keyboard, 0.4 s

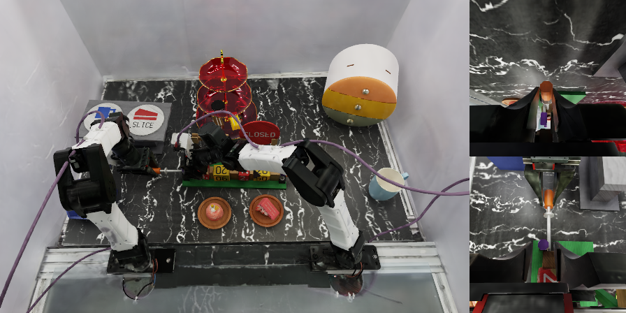R -186 864 463, -88 48 3, 3 0 100, 40. L -299 895 474, 14 99 -2, 2 2 100, 20. Camera 940, -2 86 51, 100 2 0

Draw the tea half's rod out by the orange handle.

R> x1 L> a11 x12
